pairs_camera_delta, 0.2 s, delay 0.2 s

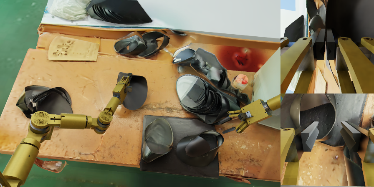R 421 172 1079, -56 49 67, -23 -87 44, 39. L -61 -103 1262, 26 -57 78, 4 82 58, 3. Camera 1179, 2 -47 -88

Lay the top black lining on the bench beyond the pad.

R: position x=+0 y=+0 z=+0 grip=+1 | L: position x=+24 y=-1 z=+51 rotation rx=+0.3 ry=+1.6 rz=+3.0 grip=-3
